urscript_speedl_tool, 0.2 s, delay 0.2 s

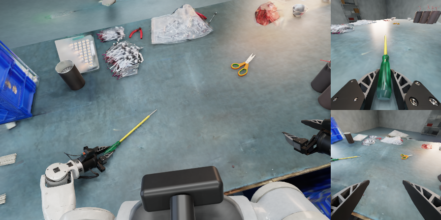R 378 632 293, -39 59 71, 88 0 48, 82. L -334 906 344, 63 49 61, 69 0 -72, 24. Camera 914, -7 85 52, 100 8 0

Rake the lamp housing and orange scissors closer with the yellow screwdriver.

speedl(in_tool([0.000, 0.000, 0.000, 0.00, 0.00, 0.00]), a=5) # right
rq_move(0) # right
speedl(in_tool([0.163, -0.007, 0.025, 0.06, -0.10, 0.31]), a=5) # left
rq_move(255) # left
